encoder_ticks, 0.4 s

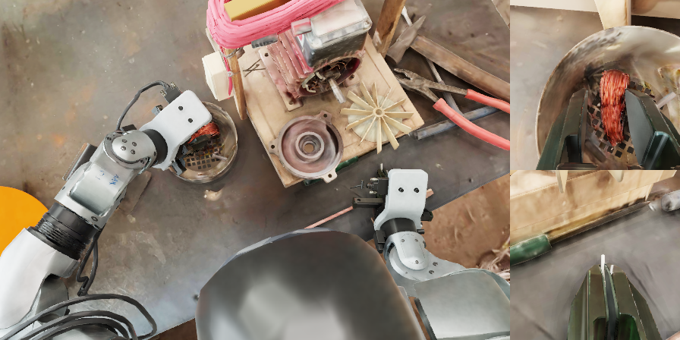R joints 25 -46 32 -43 42 -1 -55, 160 -208 9, 77 -28 -57, -34 -94 -1, 1. L joints -72 60 -66 -5 -53 37 -25, 315 47 35, 27 -60 -76, -94 -32 -8, 28. Camera 114 22 670, 18 -6 -98, -31 -95 0
2332,1520,2409,1560,2528,2035,1421,1,1225,2725,1296,1993,1445,2464,1767,28

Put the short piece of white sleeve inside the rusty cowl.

2423,1442,2404,1529,2447,1967,1488,0,1222,2811,1337,1961,1385,2459,1713,28
